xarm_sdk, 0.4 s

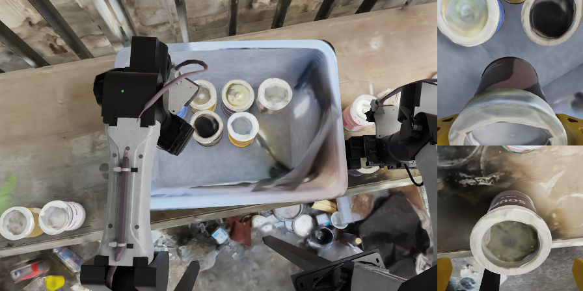R 239 -340 106, 2 0 -100, -26 -97 -1, 93. L 410 69 185, 5 -1 -100, -76 -65 -3, 66. Camera 219 11 885, 18 -5 -98, -29 -96 0
right.set_servo_cartesian([239.0, -340.4, 105.8, -179.6, -0.8, -14.9])
right.set_gripper_position(839)
left.set_servo_cartesian([409.7, 69.1, 185.5, -178.3, -2.1, -49.7])
left.set_gripper_position(600)

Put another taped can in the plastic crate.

right.set_servo_cartesian([240.5, -340.2, 68.9, -179.3, -0.3, -14.9])
right.set_gripper_position(847)
left.set_servo_cartesian([409.9, 69.3, 144.5, -180.2, 0.9, -49.7])
left.set_gripper_position(549)
